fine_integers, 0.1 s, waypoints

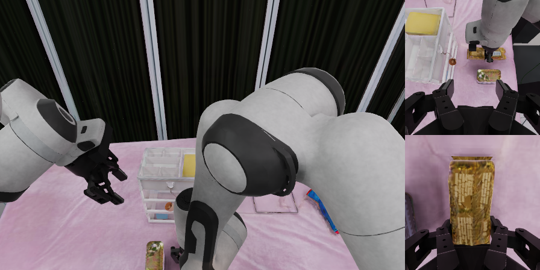R 331 58 31, 0 0 -100, 1 -100 0, 48. L 387 232 339, 1 -46 -89, -100 -1 0, 62. Camera -80 48 940, 73 -3 -68, -5 -100 -1
33077,5817,3089,31373,139,1,4779,38684,23190,33922,19707,-19477,4753,6179

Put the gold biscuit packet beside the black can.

33170,5882,3004,31380,14,22,7793,38678,23134,33843,19642,-19405,4874,6205
